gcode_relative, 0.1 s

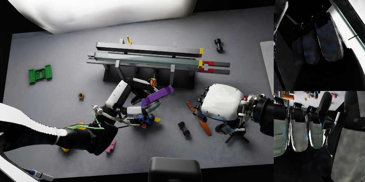R 258 -113 143, -66 40 -64, -54 -84 4, 29, tips 48 100 69, 50 47 74, 23 76 8, 36 74 -7, 49 74 -22. L 312 44 199, -3 -89 45, 100 1 7, 10, tips 27 -97 61, 26 -60 64, 13 -81 3, 28 -79 -10, 44 -78 -23. Camera 142 22 852, 28 12 -95, 7 -99 -11

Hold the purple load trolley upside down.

T1 G91 G1 X0.0 Y0.0 Z0.0 A0.0 B0.0 C0.0 S35.4
T2 G91 G1 X2.0 Y1.4 Z-0.8 A-0.9 B1.2 C0.5 S0.0
